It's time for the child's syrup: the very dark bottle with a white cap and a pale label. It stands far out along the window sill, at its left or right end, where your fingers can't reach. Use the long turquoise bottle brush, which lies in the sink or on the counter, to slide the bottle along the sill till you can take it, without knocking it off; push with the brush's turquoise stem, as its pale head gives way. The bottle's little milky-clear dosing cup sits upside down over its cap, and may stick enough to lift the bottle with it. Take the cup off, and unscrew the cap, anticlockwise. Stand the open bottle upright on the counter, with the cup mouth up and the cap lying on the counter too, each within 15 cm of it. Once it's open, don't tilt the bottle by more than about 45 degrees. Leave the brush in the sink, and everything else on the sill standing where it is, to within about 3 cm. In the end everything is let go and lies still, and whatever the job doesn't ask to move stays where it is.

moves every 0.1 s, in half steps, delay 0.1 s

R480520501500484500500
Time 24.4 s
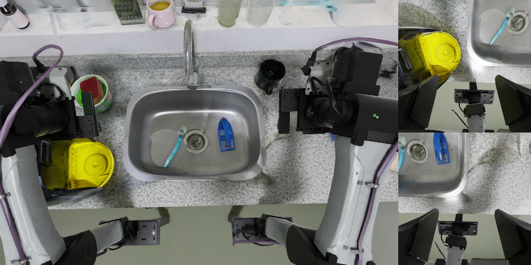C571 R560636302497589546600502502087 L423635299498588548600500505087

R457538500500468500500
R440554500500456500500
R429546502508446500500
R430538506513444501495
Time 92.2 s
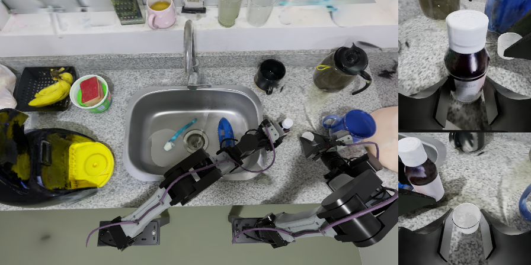C571 R596696314462514591592501539040 L577702321588499548548500412047

R501538494
R499536494
R499534494
R499534494
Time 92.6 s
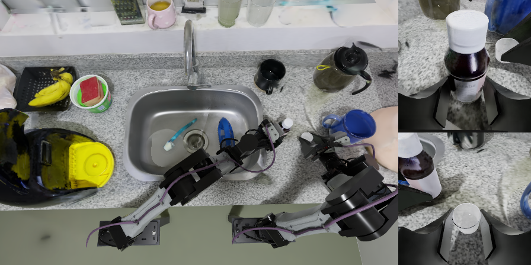C571 R597700314462513591592500539040 L577702321588499548548500412047

R498534492
R498528492
R496524493
R496520493
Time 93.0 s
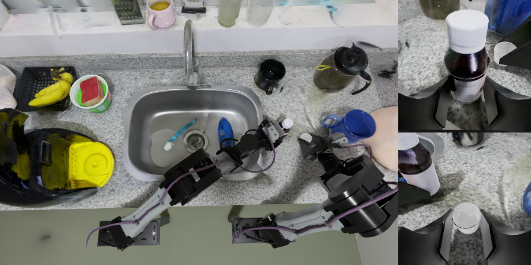C571 R597702314462513591592500539040 L577702321588499548548500412047

R496520493
R496522491497500507490
R496522491497500507490
R496518493
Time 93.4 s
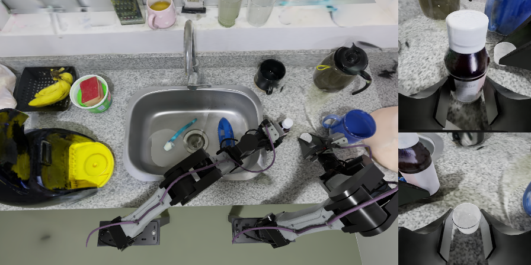C571 R597702314462513591592500539040 L577702321588499548548500412047

R499508496
hold
hold
hold
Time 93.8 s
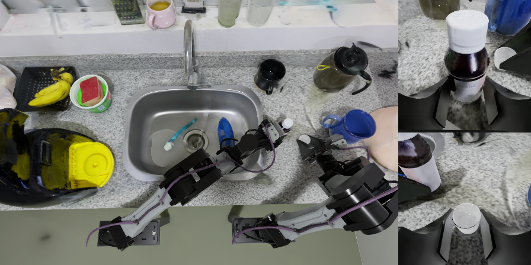C571 R596704313461513591592502539040 L577702321588498548548500412047

hold
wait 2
R500502500500500500521
R500502500500500500521
R500502500500500500516
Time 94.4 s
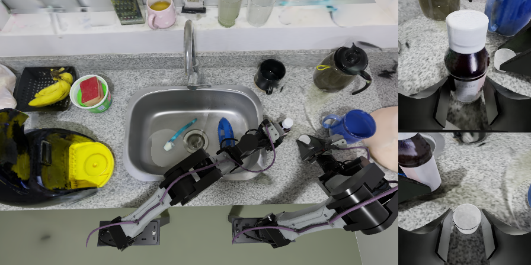C571 R596704313461513591592502539051 L577702321588498548548500412047

hold
hold
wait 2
R503472495
R504444491
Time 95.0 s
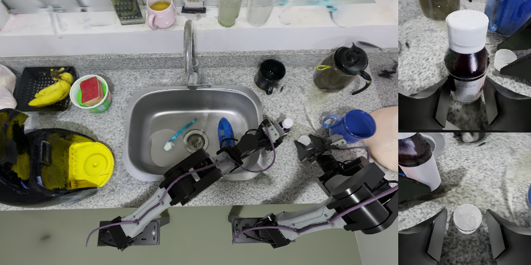C571 R596704313461513591592502539060 L577702321588498548548500412047

R504420491496502499500
R505402495494502493500
R502414500484506492500
R498432500473512492500
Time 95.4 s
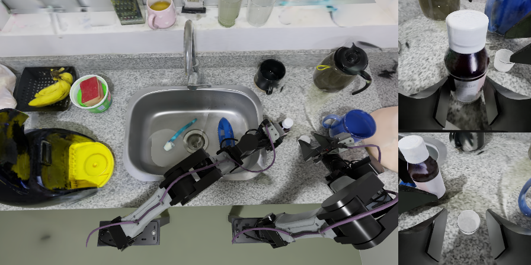C571 R597694312462514592593503538060 L577702321588498548548500412047

R492452502459520493500
R486462503453524493500
R487464505448526490500
R492466502446528488500
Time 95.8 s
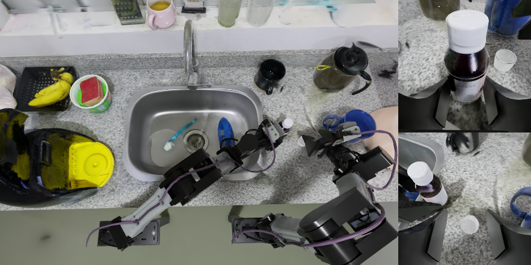C571 R596685313469529591595504531060 L577702321588498548548500412047

R496464499444530489500
R497464495442532489500
R493466489442534489500
R491466486442536491500
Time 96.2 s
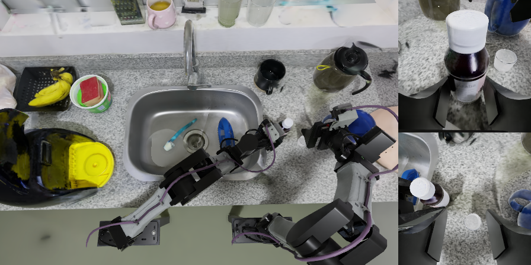C571 R593680316480551583598506520060 L577702321588498548548500412047

R486468483444536490500
R486468483446536490500
R486472483445536492500
R484482483443538495500
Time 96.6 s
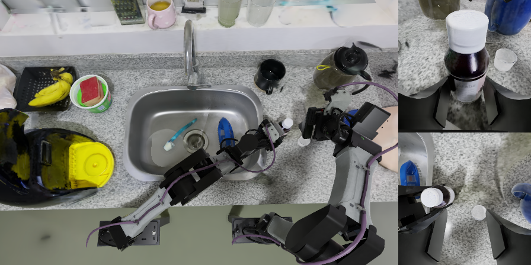C571 R589676318491570570600506507060 L577702321588498548548500412047

R481494482442538497500
R476502477442538499500
R472502476442538499500
R470500478444538499500
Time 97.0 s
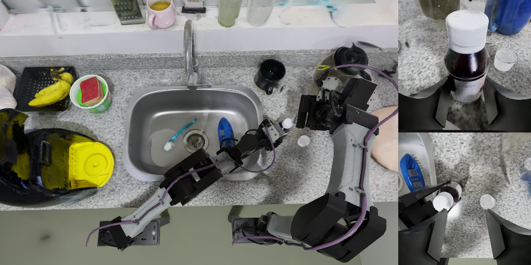C571 R585675320498586552599507492060 L577702321588498548548500412047

R470498478447536500500
R473496473452532499500
R479494470458528497500
R488490468468520495500
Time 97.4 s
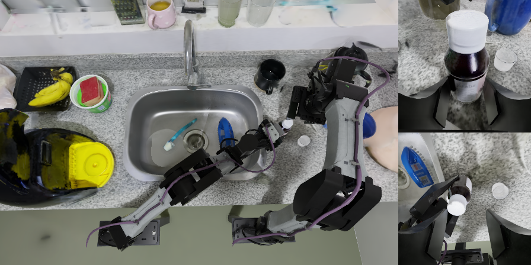C571 R579676322500595532597508477060 L577702321588498548548500412047

R491488471472516494495
R490488476474514494495
R488488482474514494500
R484490483472514496500
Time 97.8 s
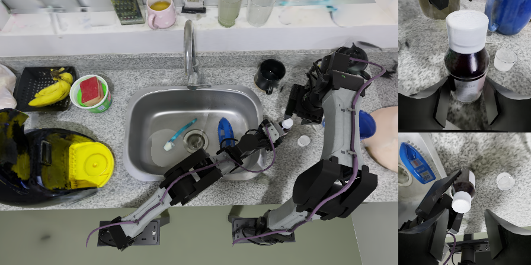C571 R577676322500597522595507469055 L577702321588498548548500412047

R485490479472512496500
R492488475480548501500
R496488472484582504500
R500486475489612505500
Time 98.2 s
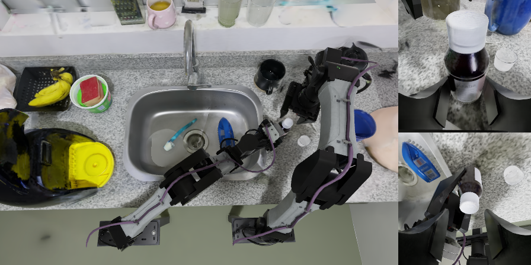C571 R574677323499599515590507456055 L577702321588498548548500412047

R503486477491626506500
R508486473492634508500
R506484474494638508500
R505474478497638505500
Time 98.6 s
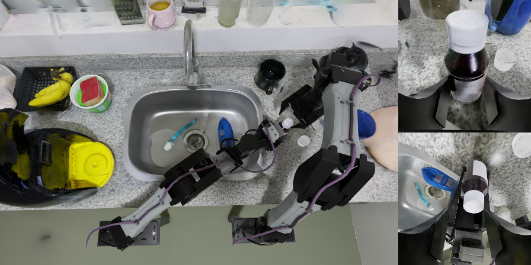C571 R574679322499599510550510414055 L577702321588498548548500412047

R505464485503638503500
R507464488503600497500
R510468491503562495500
R511472493502532491500
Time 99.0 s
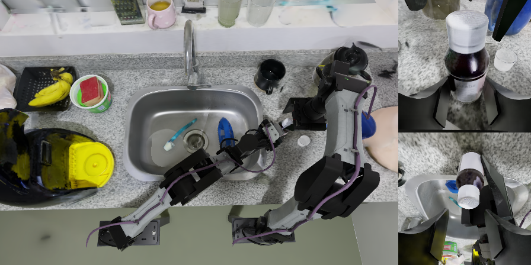C571 R573678321499600509494509401055 L577702321588498548548500412047

R509476488500516492500
R509476486500508490500
R508478484500504490500
R508478484500502490500
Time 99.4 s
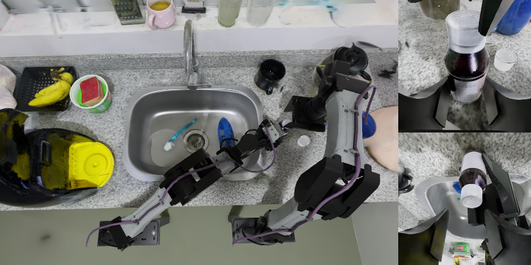C571 R574678322500600510484510402055 L577702321588498548548500412047

R505482485499500494500
R501492485
R497502488
R498504492
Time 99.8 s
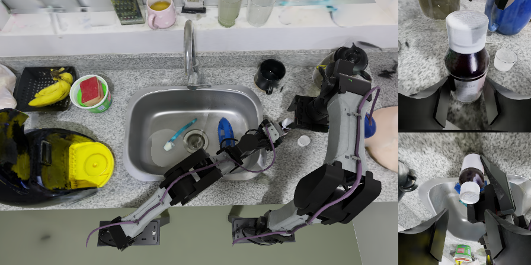C571 R575675321504599511483511402055 L577702321588498548548500412047

R499502496
hold
hold
hold
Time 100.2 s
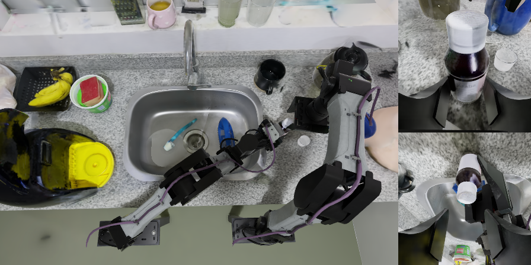C571 R575675320504599509483510402055 L577702321588498548548500412047

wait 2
R499516502496500501500
R499528504494500501500
R499536504490500502500
R499536504490500502500
R499542504488500503500
R499540502490500502500
R499540502490500502500
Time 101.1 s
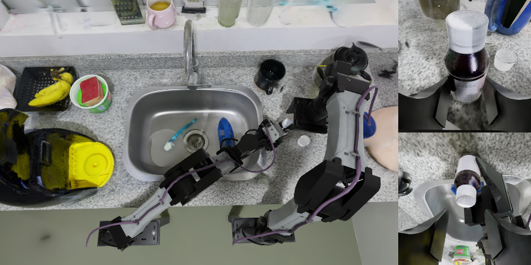C571 R575677320503600507483507402055 L577702321588498548548500412047

R499542502490500502500
R499546504489500505500
R497546505489500505500
R497540505492500502500
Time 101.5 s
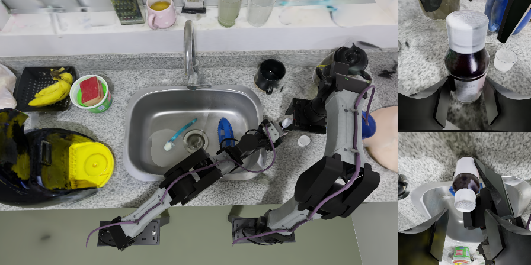C571 R575680320502600504483504402055 L577702321588498548548500412047

R497530505
R499524504
R499522506
R499522506
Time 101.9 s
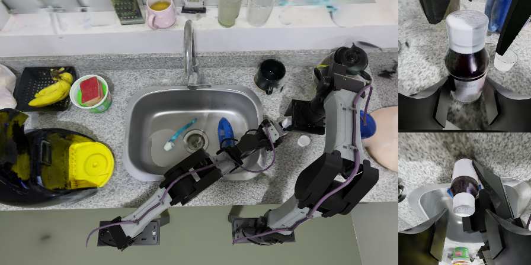C571 R574681319501600502483502402055 L577702321588498548548500412047

R501522506
R501518506
R501510504
hold
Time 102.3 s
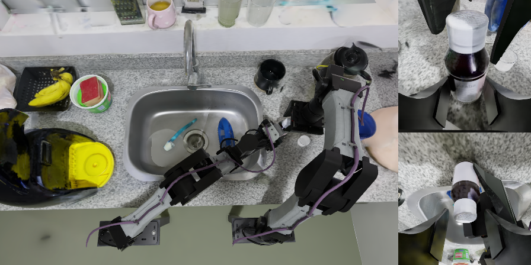C571 R575684320501600501483501401055 L577702321588498548548500412047

hold
hold
hold
R498498499498500500460
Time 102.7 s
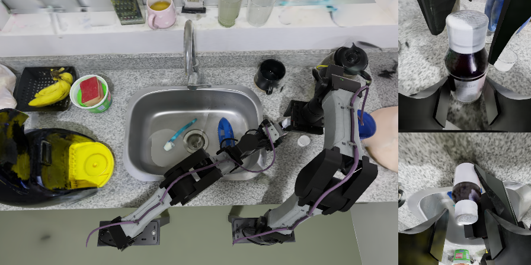C571 R575684320502600501483502402055 L577702321588498548548500412047

R498498499498500500460
R498498499498500500461
R498498499500500500469
R498498499500500500469
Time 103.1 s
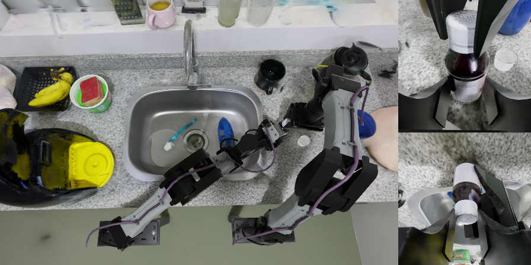C571 R575684320502600501482501402032 L577702321588498548548500412047

R498498499500500500469
R498498499498452500490
R498498499498406500490
R500498498498364499490
R499498496498340499490
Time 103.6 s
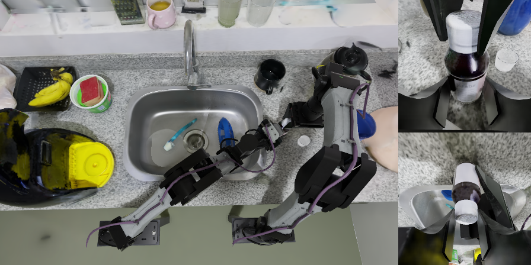C571 R575684321501600501503501400032 L577702321587499549549500413047

R501496494500330498490 L501498496
R503496493498326500490 L501496496
R503496493498326500490 L501496496
R503496493496324501490 L501496496
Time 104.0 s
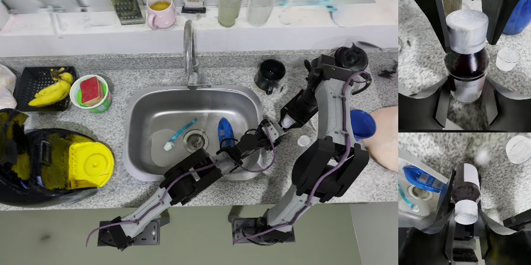C571 R574685321502600501572499431032 L577703321587499549549500413047

R503496495496324501490 L501496496
R501498496494324501490 L500496498
R501494496497364503490 L500494498
R501488496499404502490 L501490498
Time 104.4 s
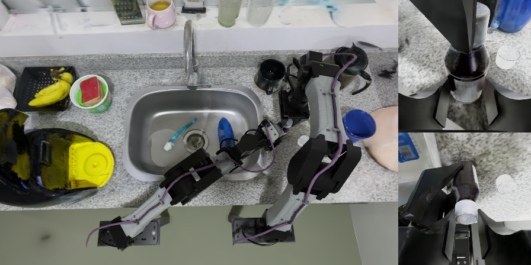C571 R575684320503600501600497504032 L577704321588500548548500412047

R501478496505442503490 L502488500
R501468496511466502490 L502488500
R499450496517480502490 L502488500
R500434498523488501490 L500488502
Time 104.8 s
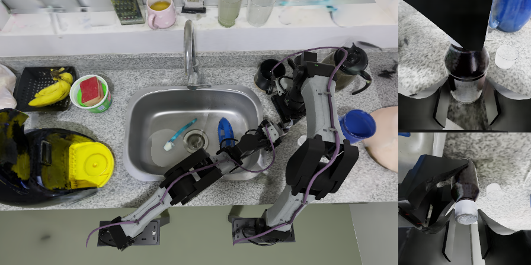C571 R575684320502600500594498533032 L577703321588499548548500412047

R498440500521490501490 L499494502
R500452500516492500490
R500468500513492501490 L498504500
R500476500511494502490 L498504500
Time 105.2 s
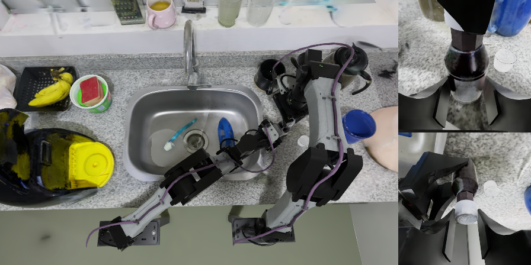C571 R575679319503600506594496535032 L577702321588497548548500412047

R498476500511494502490 L498504500
R498476500511494502490 L498504500
R500476502511496502490 L498504500
R501484504509498502490 L498504500
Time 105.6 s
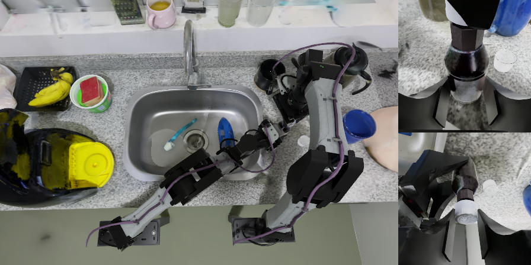C571 R575677319503600507593495536032 L577702321588497548548500412047

R499494504 L498504500
R497502505 L498504500
R499504504 L498504500
R499504504
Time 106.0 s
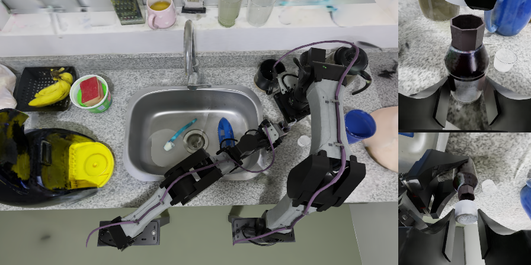C571 R574675319502600510592494538032 L577702321588497548548500412047

R500504502
R500504502
L500496500
L500494500
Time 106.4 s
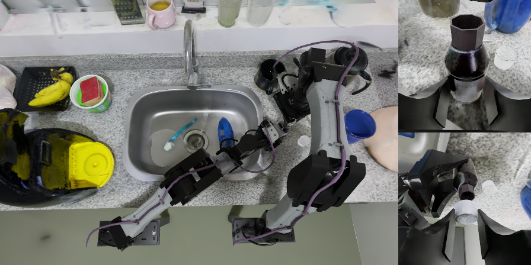C571 R574675319502599510592495538032 L577703320588499548548500412047

L500494502
L500494502
hold
hold
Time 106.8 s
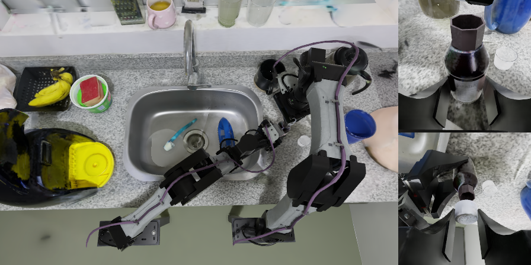C571 R574675319502599510592495538032 L577703320588499548548500412047

hold
R510504516502516501490 L500498502
R520506532505532503490 L500500500
R530508548507546504490 L500502500
R536510555510554506490 L500504500
R533512554510556508490 L500504502
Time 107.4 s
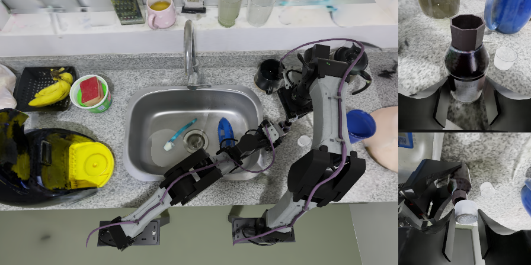C571 R577676323502599512597495525032 L577703320588499548548500412047

R531510554512556507490 L500506502
R530510557512558507490 L500508500
R528512557512558507490 L500510500
R524524550508554506490 L500512500
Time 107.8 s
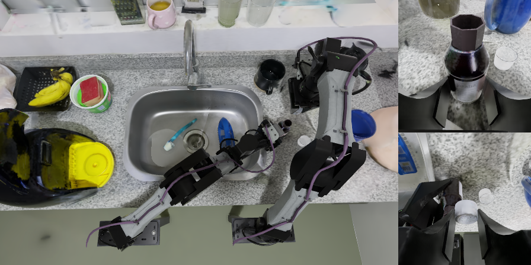C571 R582677331504598517600497499032 L577703320588499548548500412047

R520536542504550507490 L500512502
R515556529497544507490 L500514502
R511572522495540505490 L500516500
R509584514493536506490 L500516500
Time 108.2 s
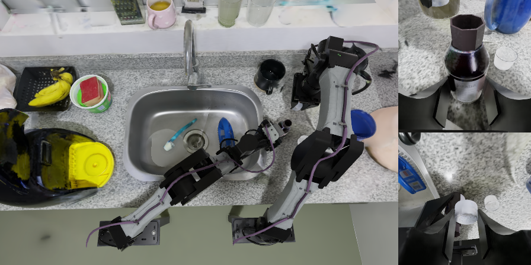C571 R584682336504598517597500477032 L577703320588499548548500412047

R506596507489534505490 L500518500
R507576504491524504490 L500518502
R507574503490522502490 L500520502
R507566503490520502490 L500520502
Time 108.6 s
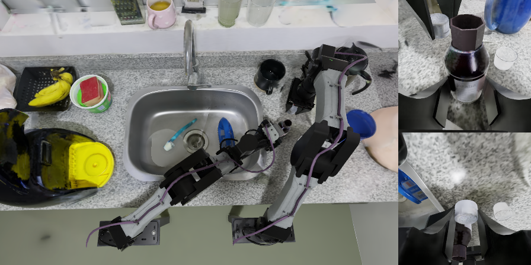C571 R584693337503599513594502465032 L577703320588499548548500412047

R506568501490520502490 L500520502
R508558498490516502490 L500520502
R507554494490514500490 L500522502
R507548494492514500490 L500522502
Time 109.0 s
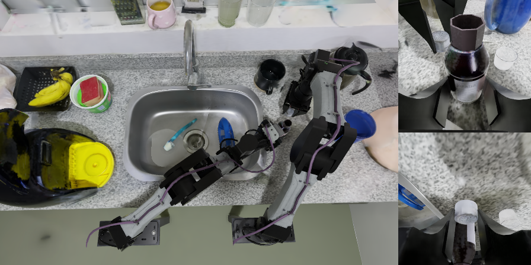C571 R584700337502599510591502459032 L577703320588499548548500412047

R507548494492514500490 L500520502
R506548492490512500490 L500522500
R506546492490512500490 L500520500
R506544490490510500490 L500512500
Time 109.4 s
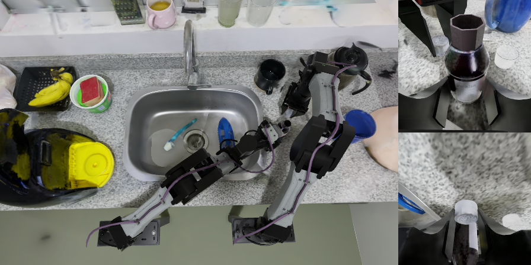C571 R584703338502600509590502456032 L577705320588499548548500412047

R508542490490510500490
R508542490490510500490
R508538490490508500490
R506532490492508500490
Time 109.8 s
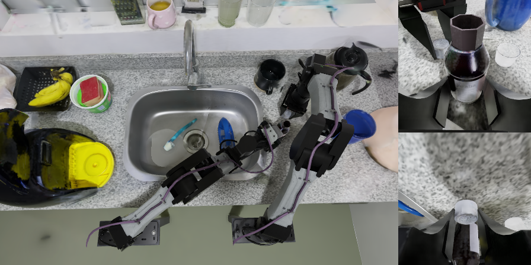C571 R584706338501600508588502453032 L577706320588498548548500412047

R506524492494506499490
R506522492494506499490
R506522490494504499490
R506522490494504499490
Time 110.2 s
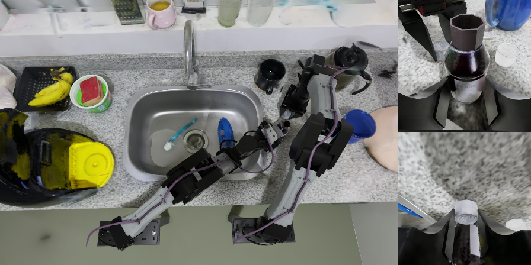C571 R584707338501600507588502452032 L577706320588498548548500412047

R506520490494504499490
R504516491494504499490
R503508495
R501500498
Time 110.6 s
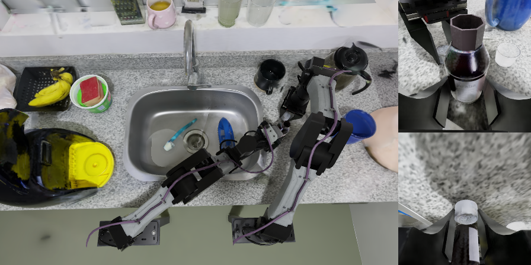C571 R584710337501600505587502451032 L577706320588498548548500412047

R501496498
R501496498
R500496498
R500496498
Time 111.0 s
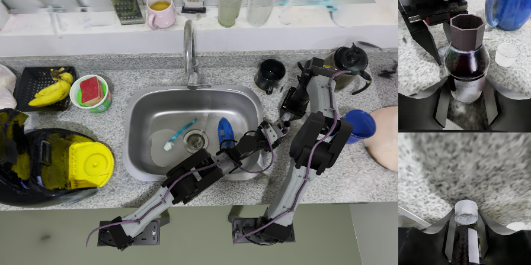C571 R585710337501600504587501450032 L577706320588498548548500412047

R500496498
R498496500
R498496500
hold
R500496500
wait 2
R500496502
